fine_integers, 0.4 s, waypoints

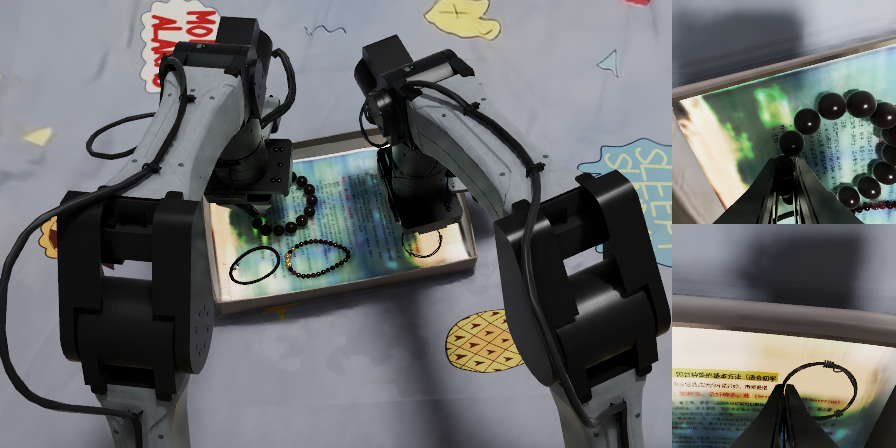R 380 -44 284, -6 -1 -100, -97 -24 6, 3. L 408 142 290, -3 -1 -100, -7 -100 1, 14. Camera 0 18 1122, 41 3 -91, -3 -100 -5
37968,-4418,28392,24384,-19177,-628,339,40768,14152,29005,31298,-1090,-542,1363

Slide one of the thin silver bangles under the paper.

37969,-4521,31411,24456,-19156,-598,0,40742,14156,29238,31382,-1101,-522,2863
